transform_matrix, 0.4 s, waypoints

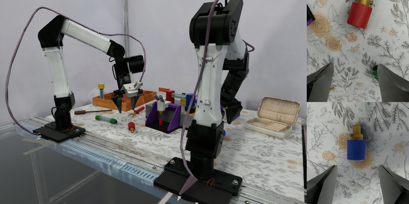R 298 -277 71, 22 36 -91, 86 -51 0, 54. L 180 105 88, -5 -27 -96, -88 47 -8, 58. Camera -482 -471 350, 81 53 -26, 55 -84 -1
right matrix: 0.463 0.859 0.217 0.298 0.780 -0.511 0.361 -0.277 0.422 0.002 -0.907 0.071; gripper: 0.054
left matrix: -0.472 -0.880 -0.052 0.180 -0.843 0.468 -0.265 0.105 0.258 -0.081 -0.963 0.088; gripper: 0.058

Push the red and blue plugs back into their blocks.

right matrix: 0.463 0.860 0.215 0.298 0.780 -0.511 0.362 -0.277 0.421 0.000 -0.907 0.071
left matrix: -0.591 -0.774 -0.226 0.166 -0.715 0.632 -0.298 0.082 0.374 -0.015 -0.927 0.082; gripper: 0.055
